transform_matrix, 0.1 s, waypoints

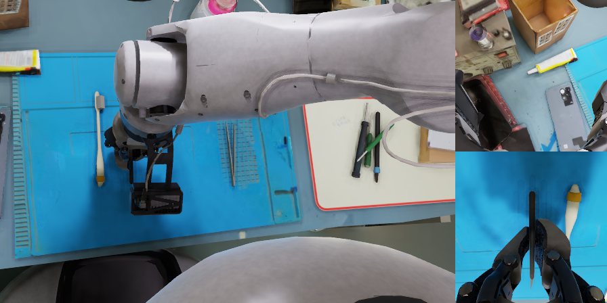R 270 56 35, -22 0 -98, 1 100 0, 6. L 356 336 219, 78 -24 -58, -29 -96 -1, 121. Camera 141 191 852, 15 -33 -93, -6 -94 33
right matrix: -0.975 0.008 -0.222 0.270 0.009 1.000 -0.003 0.056 0.222 -0.005 -0.975 0.035; gripper: 0.006
left matrix: 0.556 -0.294 0.777 0.356 -0.177 -0.956 -0.236 0.336 0.812 -0.006 -0.583 0.219; gripper: 0.121

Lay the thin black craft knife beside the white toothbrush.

right matrix: -0.975 0.009 -0.222 0.267 0.010 1.000 0.000 0.059 0.222 -0.002 -0.975 0.026; gripper: 0.000
